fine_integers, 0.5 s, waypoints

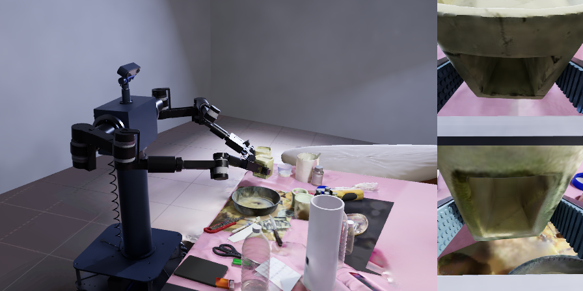R 733 -6 119, 37 80 -47, 91 -41 1, 72. L 690 210 81, 83 8 -55, 10 -100 0, 76. Base. Camera 1011 -1739 880, -25 90 -34, 96 27 0
73329,-566,11935,-19306,-12503,-11664,7237,68979,21033,8096,-27204,-1356,-14756,7649,0,0,0

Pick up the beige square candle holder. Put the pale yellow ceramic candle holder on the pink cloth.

73403,-580,11940,-19294,-12511,-11660,6172,68085,31586,6296,-25164,-5548,-13815,6635,0,0,12
